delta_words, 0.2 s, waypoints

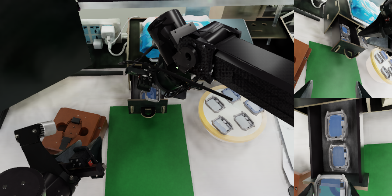R 16 468 372, -29 88 38, 95 32 -2, 37. L -113 439 213, 33 35 88, 84 -53 -10, 49. Camera 604, 0 80 60, 100 0 0

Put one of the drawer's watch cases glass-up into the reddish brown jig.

R right 2 up 12 near 8 cw 1 tipleft 9 close 11 L right 27 up 7 away 7 tipnear 3 cw 2 tipright 7 close 1
